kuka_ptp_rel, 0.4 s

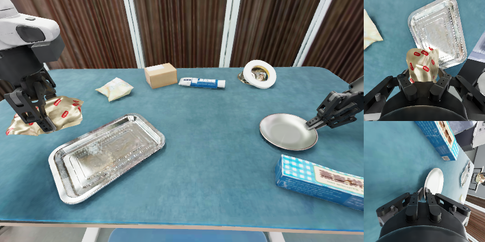R joints -18 24 -10 -131 43 120 65, 414 -353 33, -6 64 -77, -11 76 64, 8. L joints 11 -11 -5 -164 -2 153 30, 356 291 105, 0 0 -100, -92 -40 0, 80. Camera 82 -22 335, 75 5 -66, 4 -100 -3

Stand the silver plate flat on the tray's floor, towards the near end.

R: PTP_REL {A1 4.11, A2 -5.98, A3 1.65, A4 -3.64, A5 -0.92, A6 -1.37, A7 3.51}
R: GRIP(0.0)
